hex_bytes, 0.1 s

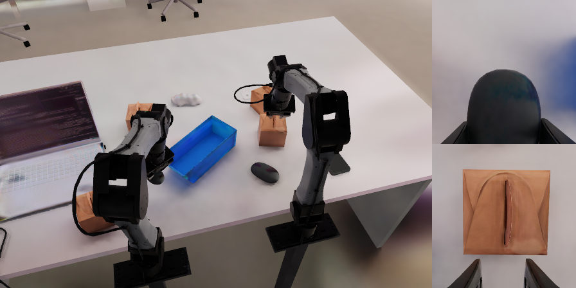R 205 786 884, 1 94 34, 100 1 -4, 33. L -197 811 651, -18 97 14, 69 3 72, 48. Camera 938, 0 73 69, 100 1 0

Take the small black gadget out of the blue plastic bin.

800800800800800800AD17D67948538147FD7EC9D7
